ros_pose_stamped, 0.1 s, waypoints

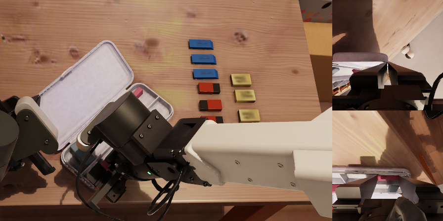R 228 -23 16, 27 32 -91, -76 65 0, 44. L 311 98 74, 84 -28 -46, 53 57 63, 2. Camera -22 4 696, 45 -16 -88, -6 -99 15
right_pose: {position: {x: 0.2282, y: -0.0225, z: 0.0164}, orientation: {x: -0.412, y: 0.886, z: 0.090, w: 0.196}}
right_gripper: {position: 0.0439}
left_pose: {position: {x: 0.3114, y: 0.0980, z: 0.0738}, orientation: {x: 0.449, y: 0.725, z: 0.119, w: 0.508}}
left_gripper: {position: 0.0022}

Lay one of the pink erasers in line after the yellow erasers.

right_pose: {position: {x: 0.2288, y: -0.0233, z: 0.0458}, orientation: {x: -0.407, y: 0.888, z: 0.086, w: 0.193}}
right_gripper: {position: 0.0356}
left_pose: {position: {x: 0.3115, y: 0.0979, z: 0.0739}, orientation: {x: 0.453, y: 0.723, z: 0.116, w: 0.508}}
left_gripper: {position: 0.0000}
